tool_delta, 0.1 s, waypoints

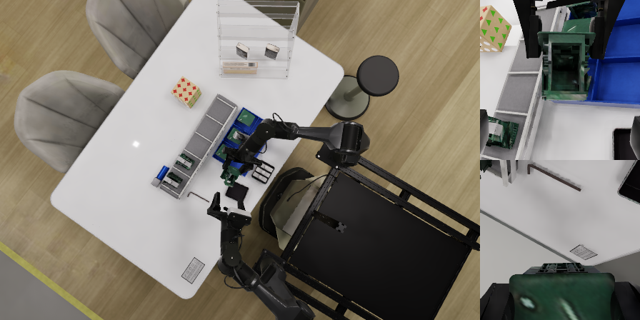R -25 998 21, -53 59 -60, 84 45 -30, 50. L -38 937 -90, -3 60 80, 82 47 -32, 79. Camera 1187, 0 100 5, 100 0 0

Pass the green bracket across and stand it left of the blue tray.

R483491497505492505485 L507505506495506495501
